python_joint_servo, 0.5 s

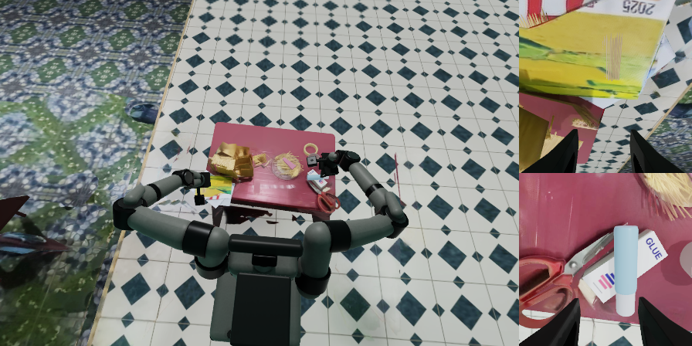R joints -53 61 -56 -96 -1 12 -70, 462 -256 137, -2 21 -98, 99 12 1, 40. L joints -76 71 -97 -103 -66 -19 -27, 390 301 107, 39 5 -92, -15 99 -1, 35. Camera -152 16 1259, 47 1 -88, 6 -100 2
right.servo_j([-0.927, 1.064, -0.973, -1.681, -0.013, 0.205, -1.230])
right.gripper.move(0.040)
left.servo_j([-1.319, 1.240, -1.699, -1.797, -1.145, -0.337, -0.476])
left.gripper.move(0.035)

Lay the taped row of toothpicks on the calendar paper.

left.servo_j([-1.341, 1.256, -1.707, -1.814, -1.126, -0.360, -0.500])
left.gripper.move(0.036)
